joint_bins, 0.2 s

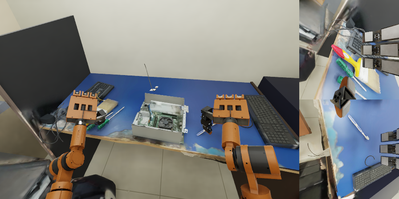R joints 109 -98 -102 -112 -48 55 15, 532 -326 144, -17 -4 -99, -25 97 1, 107, tips -130 -33 146, -217 -156 117, -193 -187 114, -165 -213 102. L joints -85 -105 -94 103 -17 5 -125, 636 316 104, 4 26 -96, 52 82 24, 53, tips -133 58 130, -148 119 129, -121 145 128, -96 169 116. Torso joints 599. Base. Camera 82 -3 670, 78 0 -62, -1 -100 -1

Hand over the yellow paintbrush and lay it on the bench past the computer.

128 128 128 128 128 128 128 238 128 128 128 128 128 128 128 128 128 128 128 128 127 97 107 116 113 148 182 110 128 128 128 128 128 128 128 128 128 128 128 128 128 128 128 128
